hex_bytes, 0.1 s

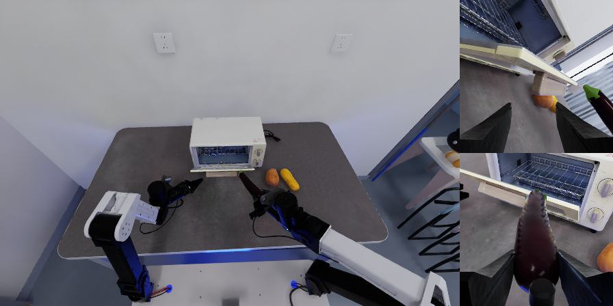R 108 655 359, -45 45 77, 86 0 51, 39. L -139 720 460, 79 9 61, 41 -82 -41, 41. Camera 848, 0 75 66, 100 0 0

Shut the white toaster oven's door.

8067F97FC800800800FFF7FC7FB88980D80E7FA90F
